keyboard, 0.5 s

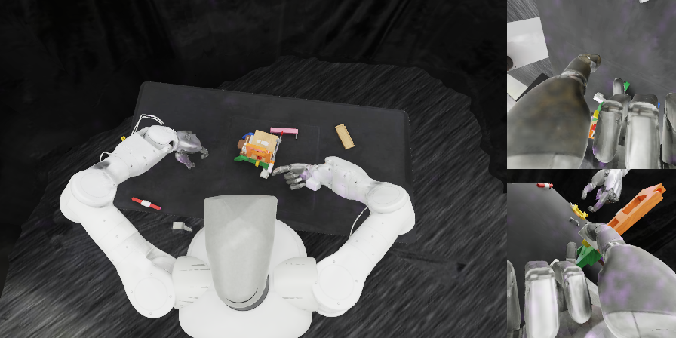R 74 1181 350, -97 -15 -17, 16 -99 -2, 24, tips -44 -79 198, -42 -109 197, -24 -78 98, -3 -82 92, 18 -87 80. L -231 1172 398, 6 97 -23, 67 13 73, 34, tips -46 72 198, -46 115 198, -25 75 101, -5 78 96, 15 80 86. Camera 1288, -1 96 30, 100 1 0

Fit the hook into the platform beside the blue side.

R> z2 L> a17 f19 w4 i6 e6 j2 x1
